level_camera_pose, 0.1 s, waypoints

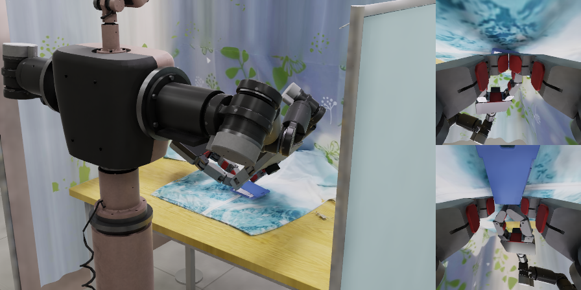R 86 714 1687, -47 71 53, -74 1 -68, 58. L 71 725 1710, 76 50 -41, 48 0 88, 3. Camera 752, 0 33 95, 100 0 0
R521679672453571553426501432058 L518681677576550459548500588003

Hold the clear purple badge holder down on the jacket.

R521679672453571552426501433058 L518681678576550459547500588003
